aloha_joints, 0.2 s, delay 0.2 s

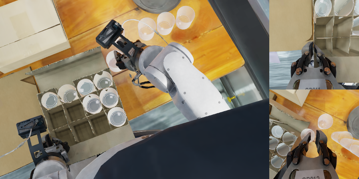R joints -85 -88 56 -84 -84 -11 52, 408 70 88, 42 48 -77, 72 -69 -4, 15. L joints 146 -95 -87 -118 87 11 -32, 171 271 72, 51 15 -85, 28 -96 0, 2. Camera 114 49 1115, 17 -1 -98, -8 -100 0
[2.545, -1.654, -1.527, -2.057, 1.517, 0.191, -0.553, 0.01, -1.476, -1.529, 0.971, -1.464, -1.473, -0.192, 0.909, 0.12]

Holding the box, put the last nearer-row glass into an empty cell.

[2.545, -1.654, -1.527, -2.057, 1.517, 0.191, -0.553, 0.00, -1.472, -1.533, 0.963, -1.409, -1.488, -0.187, 0.864, 0.00]
